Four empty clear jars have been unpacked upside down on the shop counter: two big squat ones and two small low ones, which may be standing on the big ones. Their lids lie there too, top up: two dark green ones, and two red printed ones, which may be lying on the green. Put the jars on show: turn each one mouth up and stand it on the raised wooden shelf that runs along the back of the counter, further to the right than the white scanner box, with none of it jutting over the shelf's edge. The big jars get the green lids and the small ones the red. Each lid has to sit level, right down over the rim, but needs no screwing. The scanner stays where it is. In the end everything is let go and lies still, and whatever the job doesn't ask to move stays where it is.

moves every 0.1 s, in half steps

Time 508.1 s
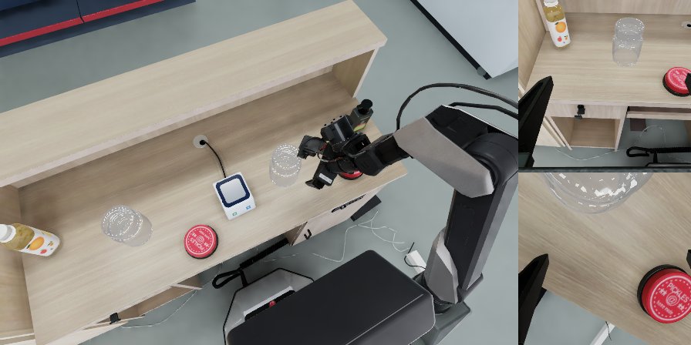C566 R542677338469589534545483588106 L435633214456523587589497546106

R494496504499504502500
R487494504496506503500
R469484511494514504500
R456476516491520504500
R440464516489524508500
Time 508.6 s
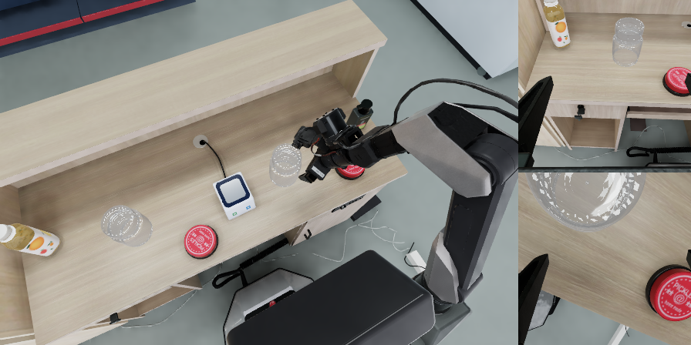C566 R537673340470590533557489581106 L435633214456523587589497546106

R436462515488528510500
R440460512491526509500
R447464507492522507500
R462474503494514504500
R472482501495508502500
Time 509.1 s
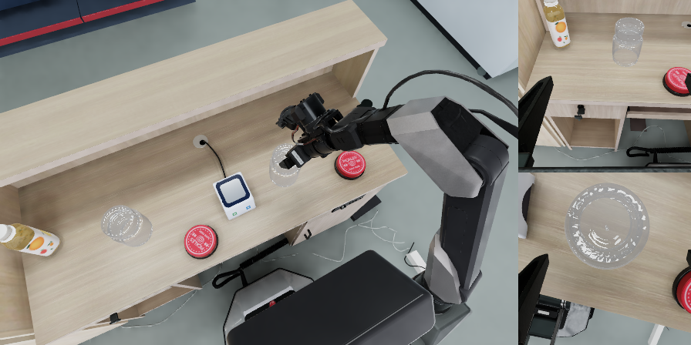C566 R526665343471590532573499568106 L435633214456523587589497546106

R487494500
R492500498
R497504496
R497504496
R497502496
R497502496
R496502498
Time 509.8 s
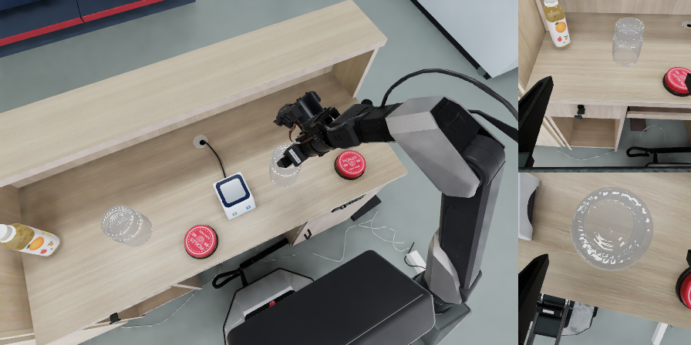C566 R525664342472591531574500568106 L435633214456523587589497546106

hold
hold
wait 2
R501510498 L501492507503504499500
R502520496 L501484516504508497500
R505538494 L506470537508516493500
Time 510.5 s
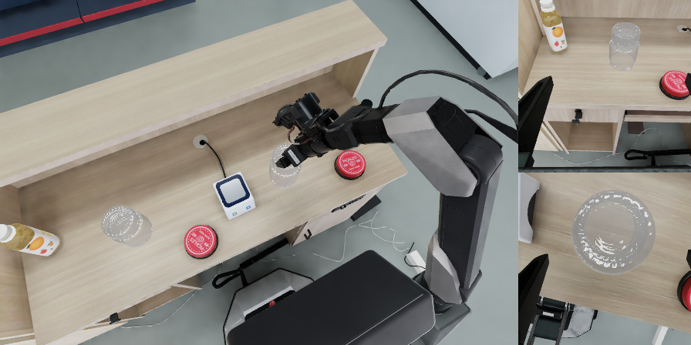C566 R525666343471590532574500568106 L435630216459521589590495543106

R508556488 L509460552510522489500
R506556492 L514458561511524488500
R501550498 L521462565511526488500
R498538504 L515470555507520490500
R494532508 L515476555505516489500
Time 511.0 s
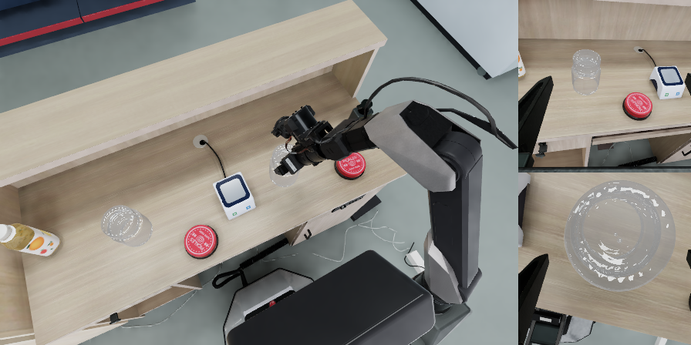C566 R524676342471590532574500568106 L438620230478514596596483525106

R489530512 L526472558509522487500
R487526516 L532476557508522488500
R490516515 L546476560506528488500
R495510511 L549474561506528488500
R496506507 L535474559506520488500
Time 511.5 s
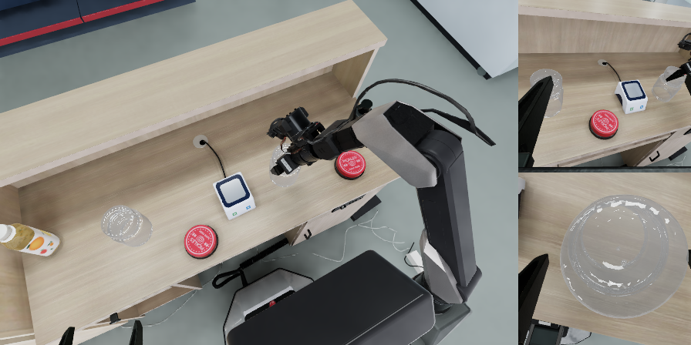C566 R522680345472591531574500567106 L445613244496507600596473506106

R499504506 L536474561506522488500
R501502503 L530474565507520490500
L524474566506516492500
R501500503502500501460 L525482569505516491500
R501500503500500500460 L529484571505520491500
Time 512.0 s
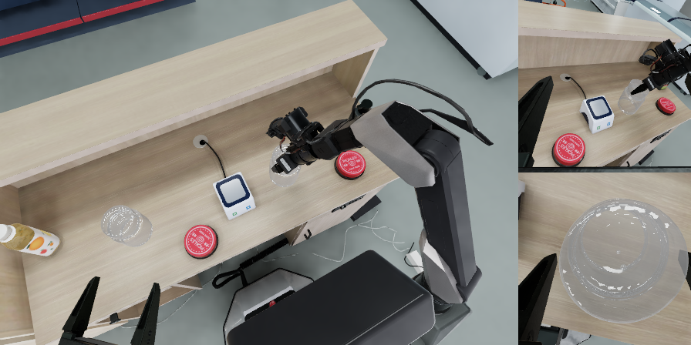C566 R521680345472591532574500567093 L453606257512501599593465489106

R502500501500500500460 L528488573505520491500
R503500499500500500460 L525494574506518492500
R502500501500500500460 L527500575505520494500
R502500501500500500460 L525508574504520493500
R500492500 L525506574504520493500
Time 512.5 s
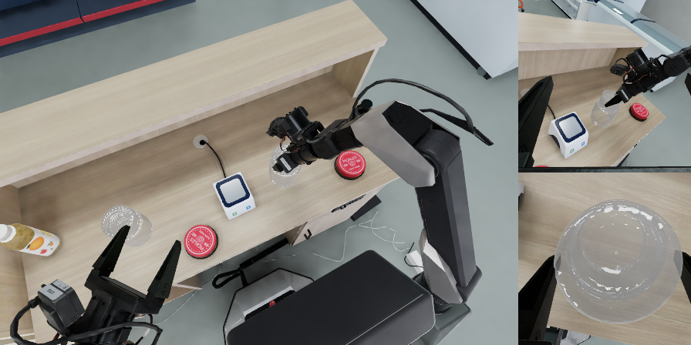C566 R522680345472590532574499567086 L461604276532493594585459468106

R500484500 L528508573504520493500
R500480500 L529508571504520493500
R497466501500500504490 L529508571504520493500
R495454502497502510490 L531508572504520493500
R495448502496502512490 L531506570504518493500
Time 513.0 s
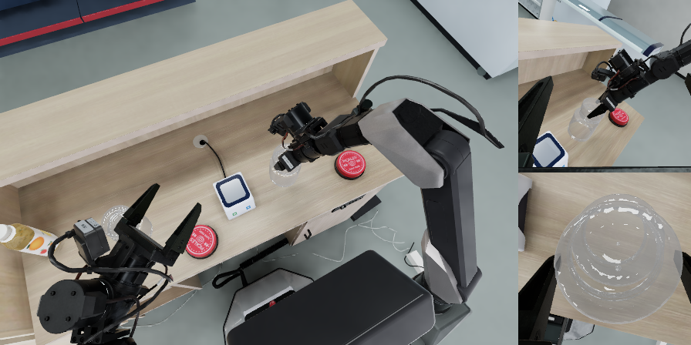C566 R522676344470591529574503568086 L468605292548487587575455452106

R495448502494504515490 L537510568504520493500
R495450497492504520490 L542512567504522493500
R497452496491504522490 L542514567504522493500
R498452495489504521490 L544520563504524493500
R500454491488504523490 L548524560504524493500
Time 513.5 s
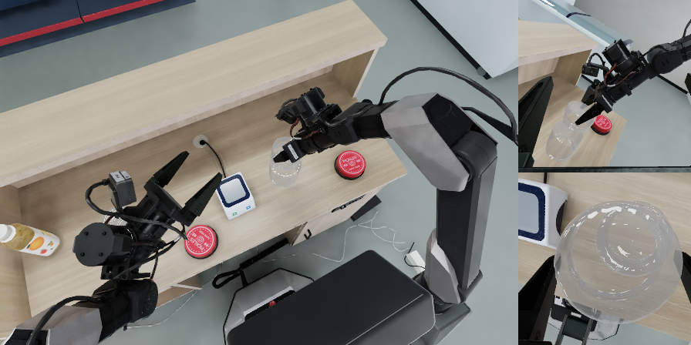C566 R521665343456587522573521565086 L478608307562481576562452437106

R500456491487504525490 L547528558503524495500
R501452489487504525490 L549530554503524495500
R502448487485504526490 L550530552503524495500
R502452487486504522490 L548532547503524495500
R506448488487502525490 L550536543503526495500
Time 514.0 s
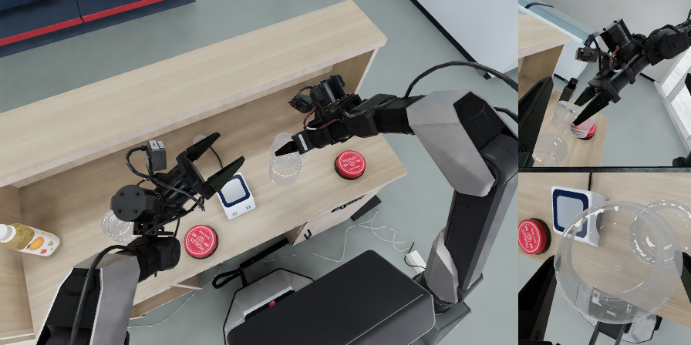C566 R521655340438578512568545559086 L489614319576475561545452425106

R505442482484500528490 L552538543503528495500
R506450488489502521490 L543534535502522496500
R507444486488502523490 L543540526501522498500
R506442479485500526490 L543540522501524498500
R509446482489500521490 L540534518502522496500
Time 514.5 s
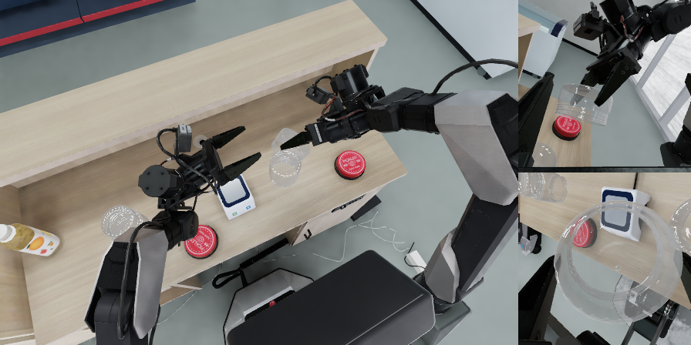C566 R522642335423564503556565552086 L498622326586472543527452416106

R508456484492500516490 L535536511501518498500
R507462486491500513490 L529530506502514501500
R506468488492500512490 L523522503500512500500
R505474489495500511490 L520516501500510500500
R505478491495498509490 L515516501500508500500
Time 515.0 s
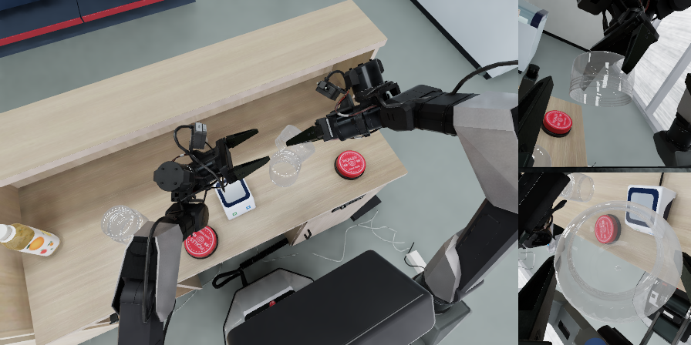C566 R523635332417556498548573547086 L504627328590472534518453414106

R504484493496500507490 L513514500
R503484495497500505490 L512512499500506500500
R502482492496498507490 L513510497500506500500
R502482492496498507490 L512512499500506500500
R503486495 L512512499
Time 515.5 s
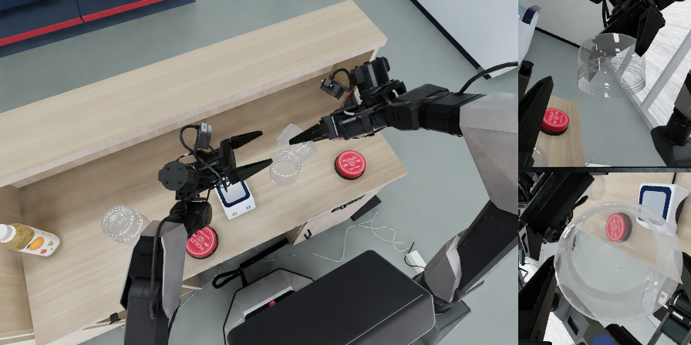C566 R524632331415552496544577546086 L506630328591472531515453413106

R502490496 L509508500
R499494497 L505504498
R499496497 L504500497
R499496497 L504500497
R499496497
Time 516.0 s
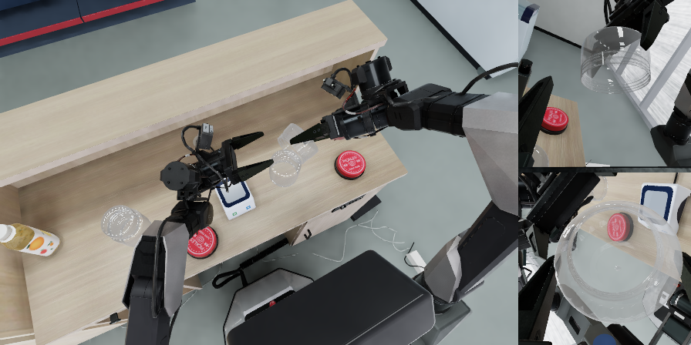C566 R524631331414551496544577546086 L506631328591472530514453413106

L503500499
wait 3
L513504500
L525506499
L547512500
L563514501
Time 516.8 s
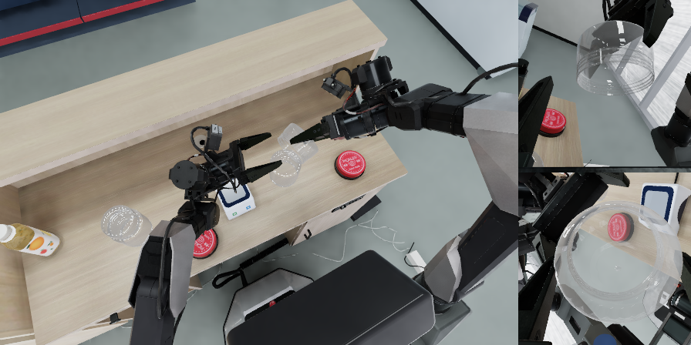C566 R524631331414551496544577546086 L512632328591472530514453413106

L564516499
L559516499
L538512501
L524508501
L508504502
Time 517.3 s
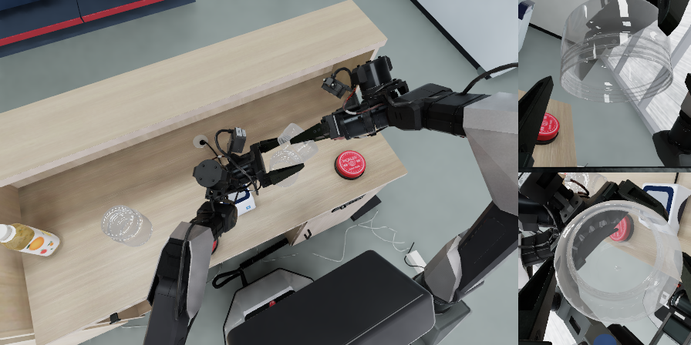C566 R524631331414551496544577546086 L523634327592472529513452413106

hold
L499500502500500500460
L499500502500500500460
L498502504500500500460
L499502502500500500460
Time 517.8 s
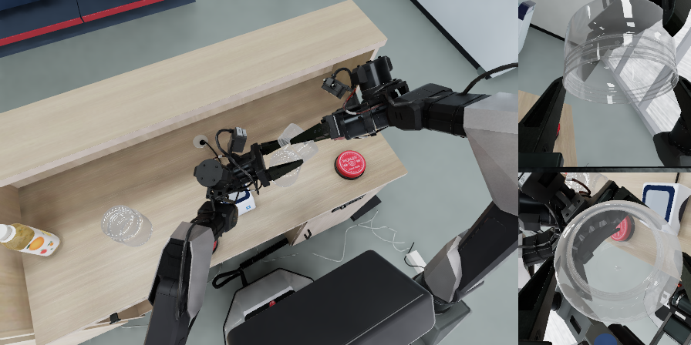C566 R524631330414551495544578545086 L523634328591472529513452413082

L500500500500500500460
L500500500500500500460
hold
hold
R499500502499500502521
R499500502499500502521
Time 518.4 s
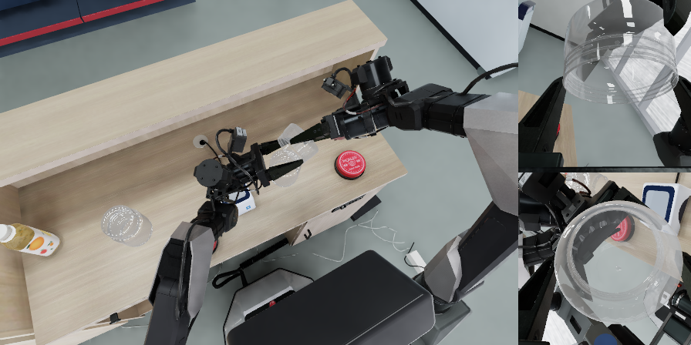C566 R524631331414551496544578546095 L523634328591472529513452413082

R500500500500500500518
hold
hold
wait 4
R509494500 L495506497
R517490502 L489510495
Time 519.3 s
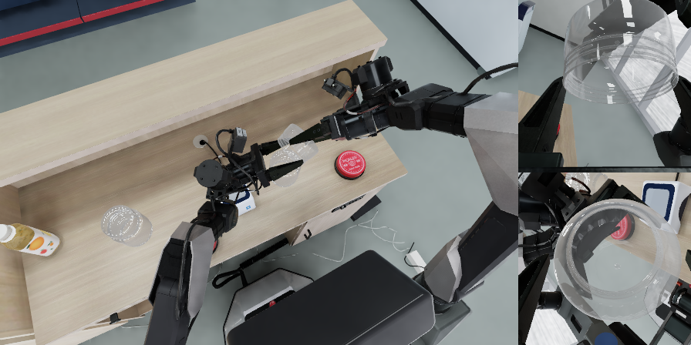C566 R525631330414551495544578545105 L523635327592472529513452413082

R521480506508500497500 L481516497493500501490
R520470510513500496500 L476518503486500502490
R499464511525502490500 L473514513479498502490
R482466513534504486500 L475506519471498503490
R461458505538502488500 L481500519467498503490
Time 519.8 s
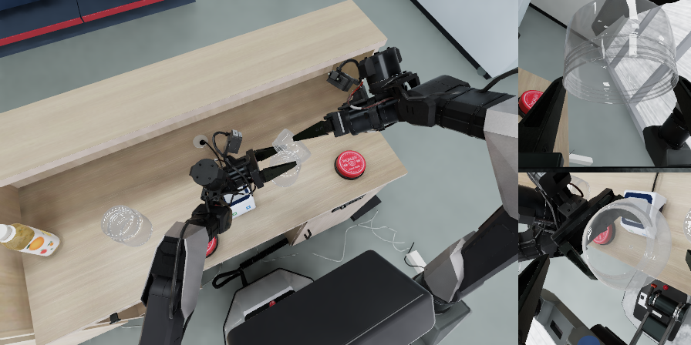C566 R526627333420560506553565555105 L519641328592480532513438423082

R453452508540504491500 L482500522464496504490
R450452501539504493500 L482502518464496504490
R454458494538502492500 L483502516464498504490
R460478482534498486500 L480502512464498504490
R464494475532494481500 L480504512464496504490
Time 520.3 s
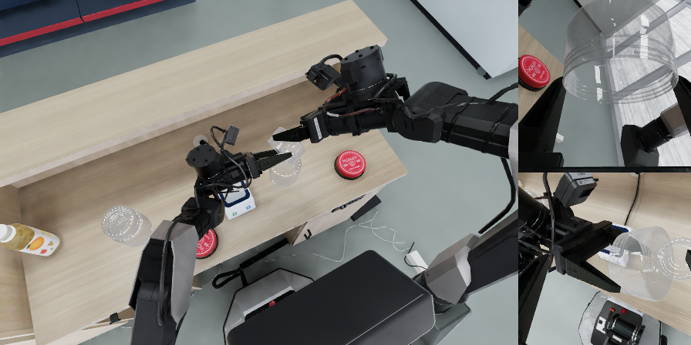C566 R517621333429564528561537570105 L517644331593495538517416448082

R467508467528492476500 L478500507466496505490
R470516462527490473500 L479500502466496505490
R474516459527488473500 L479500498466496505490
R476518459527488473500 L478500495466496505490
R481516459527488473500 L475502492465496507490
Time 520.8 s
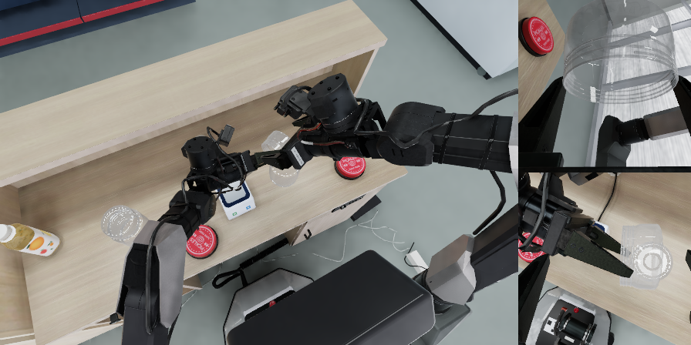C566 R512623325442570542561503579105 L513647330592512538522405477082

R484514456527486473500 L474500489465496507490
R483510458528486476500 L474498485465496507490
R483508460530486477500 L476498481468496506490
R474516462532486481500 L474496476468496506490
R465522464532486485500 L473498473465496507490
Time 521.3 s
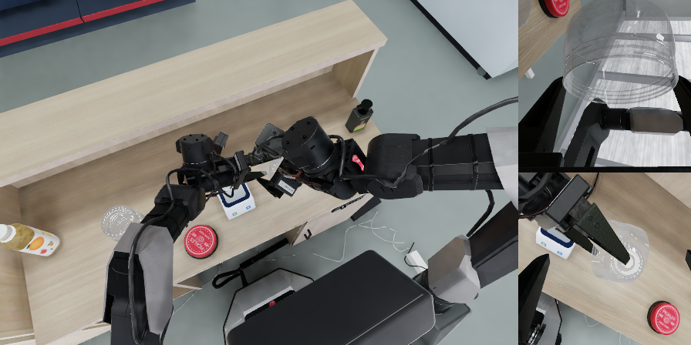C566 R508625318452567556551469580105 L509649324590529533528404508082

R461534462533486488500 L474496468464496509490
R461540462537486490500 L473494466465496507490
R472544454537488490500 L473490461467496508490
R481544450535490489500 L472490459467496508490
R491540444532492490500 L472488454467496508490
